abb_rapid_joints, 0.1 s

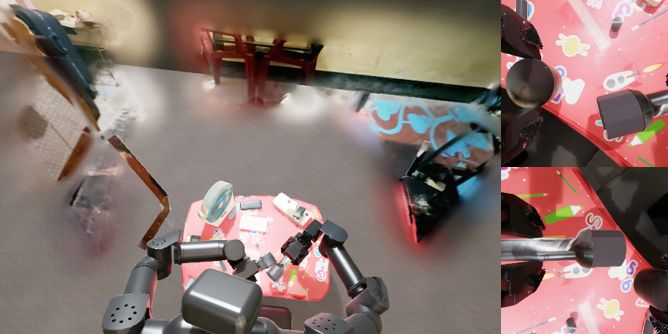R joints -30 -45 48 -77 24 -32 79, 326 -230 42, -29 25 -92, 65 76 0, 33. L joints -50 14 -88 -93 122 62 74, 212 -40 62, 0 -2 -100, -81 -59 1, 68. Camera 72 -39 1336, 49 2 -87, 8 -100 2
T_ROB_R: MoveAbsJ [-29.7,-45.0,48.0,-76.8,23.6,-32.2,79.2], vmax, fine, tool0;
T_ROB_R: g_MoveTo 33.3;
T_ROB_L: MoveAbsJ [-50.1,14.1,-88.2,-93.3,122.1,61.7,74.4], vmax, fine, tool0;
T_ROB_L: g_MoveTo 67.8;

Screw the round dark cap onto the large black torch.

T_ROB_R: MoveAbsJ [-27.4,-46.3,44.4,-83.8,17.6,-22.8,80.6], vmax, fine, tool0;
T_ROB_R: g_MoveTo 0.0;
T_ROB_L: MoveAbsJ [-51.9,24.4,-82.2,-108.2,119.9,64.7,69.8], vmax, fine, tool0;
T_ROB_L: g_MoveTo 27.2;
